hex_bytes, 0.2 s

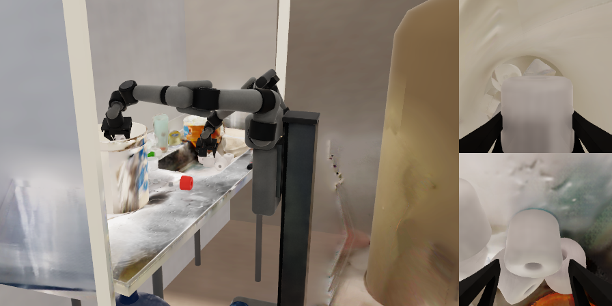R -113 860 2319, 7 94 34, -98 0 18, 64. L -403 560 1658, 5 91 40, 100 -5 -1, 48. Base. Camera 796, 0 34 94, 100 0 0

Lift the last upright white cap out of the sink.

7F57FF8418008008004957867E39078077FE7F0A52800800800
